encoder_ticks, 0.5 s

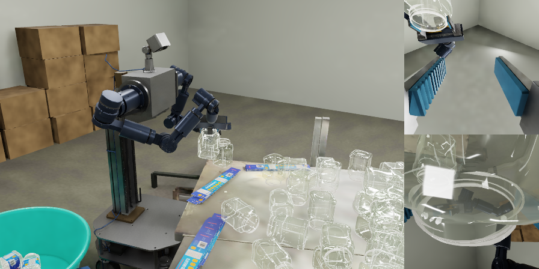R joints 152 -119 66 69 58 -106 -40, 323 44 265, -30 67 -67, -93 -36 6, 88. L joints -65 -85 88 -94 53 -76 119, 320 271 225, 43 -82 38, 88 47 0, 47. Camera 918 -1671 909, -33 88 -34, 94 35 0
3772,693,2797,2836,2707,839,1592,88,1304,1085,3045,981,2649,1183,3406,47

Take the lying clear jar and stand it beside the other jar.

3772,693,2797,2836,2707,839,1592,48,1089,1106,3186,926,2852,1127,3345,46
